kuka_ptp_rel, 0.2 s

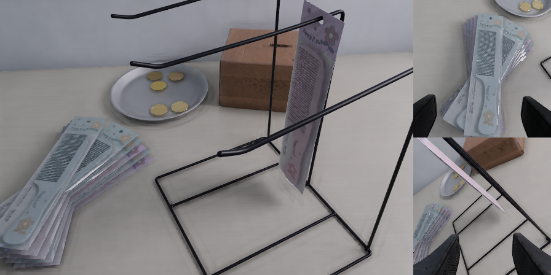R joints -1 16 -14 28 34 10, 171 -225 205, 82 35 -46, 2 -81 -59, 45. L joints -11 58 -37 -3 35 -5, 265 248 196, 62 -13 -77, -9 -99 10, 75. Camera 5 -34 450, 72 3 -69, 0 -100 -4

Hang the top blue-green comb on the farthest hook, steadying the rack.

R: PTP_REL {A1 0.02, A2 2.73, A3 -2.27, A4 2.57, A5 2.69, A6 2.18}
R: GRIP(45.0)
L: PTP_REL {A1 -0.92, A2 8.62, A3 -5.53, A4 1.08, A5 2.19, A6 -0.91}
L: GRIP(73.8)
